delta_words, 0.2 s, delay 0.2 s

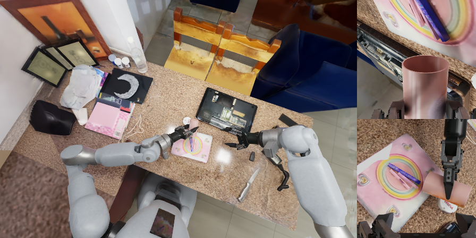R 221 733 88, -67 73 13, -37 -48 80, 77. L 89 832 163, 78 40 48, -61 63 47, 48. Camera 916, 0 97 24, 100 0 0

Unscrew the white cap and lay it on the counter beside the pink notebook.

R right 0 tipaway 0 open 1 L left 2 up 18 away 34 tipnear 3 ccw 2 tipright 2 close 43
